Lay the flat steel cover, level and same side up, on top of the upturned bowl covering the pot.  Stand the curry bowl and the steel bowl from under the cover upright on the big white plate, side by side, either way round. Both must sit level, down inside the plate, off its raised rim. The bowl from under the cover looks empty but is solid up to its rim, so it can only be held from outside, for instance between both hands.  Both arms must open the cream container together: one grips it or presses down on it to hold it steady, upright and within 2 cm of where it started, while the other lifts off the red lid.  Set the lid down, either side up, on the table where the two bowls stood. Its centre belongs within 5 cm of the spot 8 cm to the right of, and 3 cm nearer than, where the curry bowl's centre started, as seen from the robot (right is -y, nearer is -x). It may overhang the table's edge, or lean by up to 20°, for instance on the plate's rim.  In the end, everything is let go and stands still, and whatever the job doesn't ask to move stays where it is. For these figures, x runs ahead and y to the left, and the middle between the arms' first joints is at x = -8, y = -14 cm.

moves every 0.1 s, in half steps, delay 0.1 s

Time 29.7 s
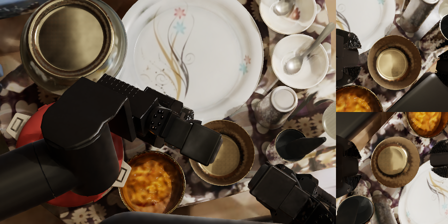C577 R544723268477589539559481579000e610635192 L508724291534594505456520412000e421638240

R504532501 L510542488
R502532500 L517526487
R499528504 L521516483
R499524504 L525510482
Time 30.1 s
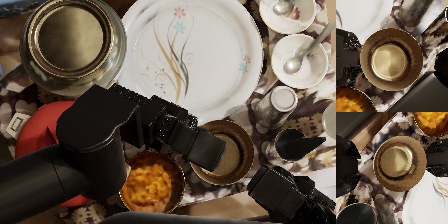C577 R545729268477589539559481579000e609636192 L511730289534594504456520412000e425640239

R498520502 L524510482
R493510503 L515508486
R489502506 L506504491
R488498508 L505502495
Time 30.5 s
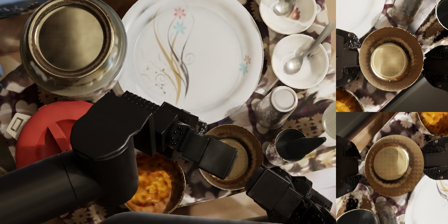C577 R544732269477589539559481578000e607637193 L514731287534594504456520412000e427642239

R488500508 L509502494
R489500506 L512502490
R486498508 L512502488
R487488506 L512494490
